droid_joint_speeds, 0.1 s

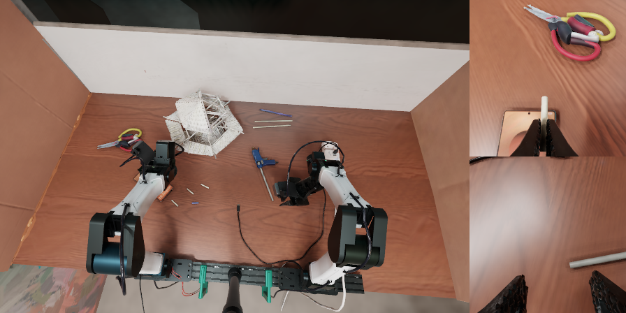R joints 0 106 67 -65 -36 -109, 270 -157 79, -20 58 -79, 96 26 -5, 45. L joints -1 94 53 -16 -45 -42, 363 375 122, 37 72 -59, 85 -52 -9, 3. Camera 66 9 914, 40 3 -92, 7 -100 0

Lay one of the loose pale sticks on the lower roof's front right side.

[0.00, 0.02, 0.03, -0.02, 0.00, -0.02, 0.52, -0.41, -0.04, 0.26, -0.65, -0.11, -0.34, 1.00]
